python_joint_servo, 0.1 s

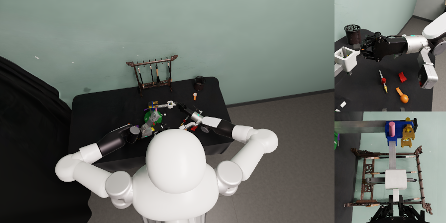R joints 73 52 -113 -93 -14 2 -38, 523 -77 196, 68 73 2, 0 -3 100, 9. L joints -68 59 92 -118 -75 21 -2, 374 10 169, 32 -77 -55, -88 -46 14, 26. Camera -40 21 1267, 43 -2 -90, -10 -99 -2
right.servo_j([1.280, 0.915, -1.981, -1.622, -0.253, 0.040, -0.656])
right.gripper.move(0.009)
left.servo_j([-1.182, 1.025, 1.614, -2.067, -1.301, 0.362, -0.037])
left.gripper.move(0.026)

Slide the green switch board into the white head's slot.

right.gripper.move(0.022)
left.servo_j([-1.170, 1.050, 1.617, -2.087, -1.309, 0.354, 0.005])
left.gripper.move(0.027)
